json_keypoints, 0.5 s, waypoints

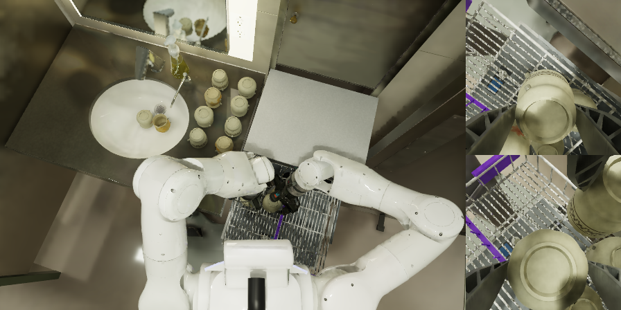R 277 -86 -17, -20 38 -90, 87 50 1, 68. L 299 -2 1, -1 -1 -100, 92 39 -1, 55. Camera 80 46 1135, 31 2 -95, 3 -100 -1
{"right": {"points": [301.3, -131.1, 91.1, 238.8, -107.6, -17.8, 314.9, -64.3, -16.9]}, "left": {"points": [300.6, -0.8, 121.3, 333.7, 13.1, 0.8, 264.9, -16.3, 1.8]}}

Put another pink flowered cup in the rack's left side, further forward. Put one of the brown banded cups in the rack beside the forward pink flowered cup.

{"right": {"points": [302.1, -138.0, 83.2, 241.6, -116.5, -25.1, 304.9, -73.4, -24.9]}, "left": {"points": [295.8, -6.8, 100.6, 323.9, 5.2, -19.7, 265.6, -20.0, -19.0]}}
